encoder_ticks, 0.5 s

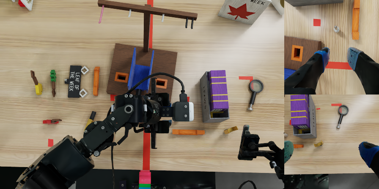R joints -53 31 35 133 46 0 -50, 193 -274 204, 64 -2 -77, -3 -100 0, 95. L joints -22 -11 50 87 -18 -41 60, 239 -59 100, 9 -48 -87, -100 -1 -10, 27. Camera 132 7 822, 22 0 -98, 1 -100 0
1449,2403,2449,3562,2567,2046,1481,95,1802,1919,2614,3042,1845,1577,2727,27

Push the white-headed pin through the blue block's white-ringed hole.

1449,2403,2449,3562,2567,2046,1481,95,1747,1987,2679,2873,1823,1646,2653,28
